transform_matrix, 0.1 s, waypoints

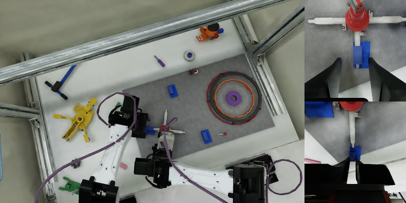R 146 58 30, 24 -11 -96, -40 -92 0, 17. L 302 78 51, -4 -16 -99, -91 40 -3, 50. Camera 233 70 956, 18 -5 -98, -28 -96 0
right matrix: 0.885 -0.397 0.243 0.146 -0.383 -0.918 -0.106 0.058 0.265 0.001 -0.964 0.030; gripper: 0.017
left matrix: -0.403 -0.914 -0.041 0.302 -0.900 0.404 -0.163 0.078 0.165 -0.029 -0.986 0.051; gripper: 0.050

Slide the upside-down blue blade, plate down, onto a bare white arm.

right matrix: 0.886 -0.391 0.251 0.146 -0.377 -0.920 -0.105 0.058 0.272 -0.002 -0.962 0.030; gripper: 0.000
left matrix: -0.398 -0.916 -0.053 0.295 -0.902 0.402 -0.158 0.078 0.166 -0.015 -0.986 0.031; gripper: 0.049
